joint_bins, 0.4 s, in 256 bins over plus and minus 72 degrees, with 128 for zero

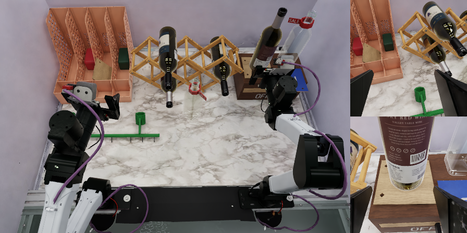R joints -3 83 40 42 0 0, 451 -319 209, 100 -3 -2, -3 -100 0, 86. L joints -10 31 48 -17 3 0, 249 256 339, 98 -20 0, -20 -98 0, 86. Camera -170 42 941, 49 -1 -87, -1 -100 0

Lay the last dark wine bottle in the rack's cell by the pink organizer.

127 135 134 132 129 128 255 128 128 128 128 128 128 254
